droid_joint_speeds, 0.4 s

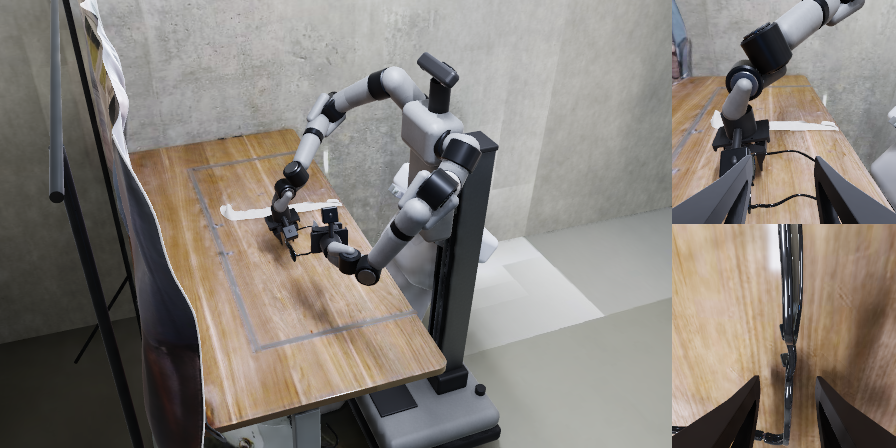R joints -48 41 -68 -100 -14 47 -69, 409 -155 31, -14 -1 -99, 99 0 -14, 35. L joints 48 149 31 -123 108 -60 -63, 365 69 227, -10 -99 0, -99 10 0, 39. Camera 856 1487 1252, -29 -77 -56, -94 35 0

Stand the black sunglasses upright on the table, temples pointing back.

[-0.09, 0.04, 0.00, -0.08, 0.03, 0.04, -0.04, 0.44, 0.00, 0.00, 0.00, 0.00, 0.00, 0.00, 0.00, 0.55]
